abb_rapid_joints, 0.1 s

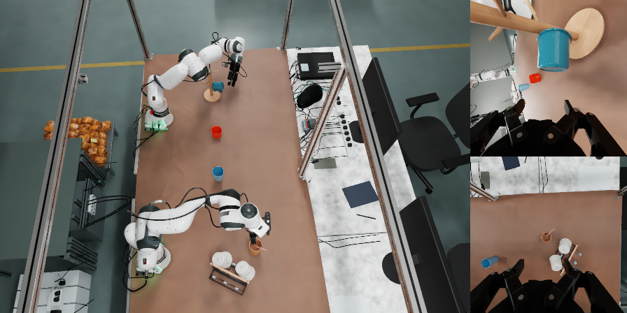R joints 0 -1 -1 -89 2 94 1, 572 -524 492, 11 2 -99, -2 -100 -2, 89. L joints 3 48 42 -81 -52 67 -102, 523 679 168, -26 -76 -60, 35 51 -79, 89. Camera 449 -1000 2271, 3 46 -89, 100 -6 0
T_ROB_R: MoveAbsJ [0.1,-1.5,-1.0,-89.2,1.6,93.6,1.1], vmax, fine, tool0;
T_ROB_R: g_MoveTo 89.4;
T_ROB_L: MoveAbsJ [2.7,47.9,41.7,-81.0,-52.3,66.6,-102.0], vmax, fine, tool0;
T_ROB_L: g_MoveTo 89.3;

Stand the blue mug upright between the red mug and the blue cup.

T_ROB_L: MoveAbsJ [10.3,51.3,39.2,-78.4,-56.5,61.4,-99.2], vmax, fine, tool0;
T_ROB_L: g_MoveTo 89.4;
